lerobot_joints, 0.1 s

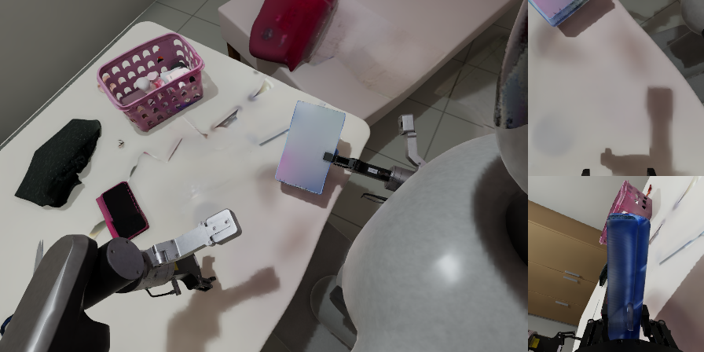R joints -64 10 0 -122 66 0 31, 241 -147 106, 92 40 -7, 10 -39 -92, 37. L joints -102 75 121 -119 -20 17 -62, 272 224 104, -10 -32 -94, -95 30 0, 69. Camera 135 179 725, 28 -27 -92, -70 -71 0
{"right_j1.pos": -63.6, "right_j2.pos": 10.3, "right_j3.pos": -0.3, "right_j4.pos": -122.3, "right_j5.pos": 66.3, "right_j6.pos": 0.2, "right_j7.pos": 31.3, "right_grip.pos": 53, "left_j1.pos": -101.6, "left_j2.pos": 75.4, "left_j3.pos": 120.5, "left_j4.pos": -119.5, "left_j5.pos": -19.9, "left_j6.pos": 17.2, "left_j7.pos": -62.4, "left_grip.pos": 100}

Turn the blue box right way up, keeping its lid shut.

{"right_j1.pos": -61.0, "right_j2.pos": 9.2, "right_j3.pos": -1.4, "right_j4.pos": -124.3, "right_j5.pos": 63.2, "right_j6.pos": -0.7, "right_j7.pos": 27.1, "right_grip.pos": 0, "left_j1.pos": -101.6, "left_j2.pos": 75.4, "left_j3.pos": 120.5, "left_j4.pos": -119.5, "left_j5.pos": -19.9, "left_j6.pos": 17.2, "left_j7.pos": -62.4, "left_grip.pos": 100}
